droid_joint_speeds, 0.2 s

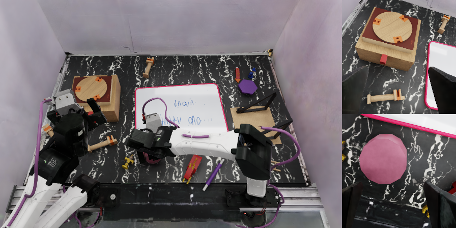R joints 74 106 81 -48 25 53, 155 61 95, 48 13 -87, 30 -95 2, 91. L joints -26 30 42 -31 -39 -20, 232 300 270, 94 23 -25, 28 -95 15, 91. Camera -168 12 930, 51 -1 -86, 0 -100 1

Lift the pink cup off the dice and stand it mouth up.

[-0.02, 0.06, 0.00, 0.07, -0.04, -0.02, 0.00, 0.00, 0.00, 0.00, 0.00, 0.00, 0.00, 0.00]
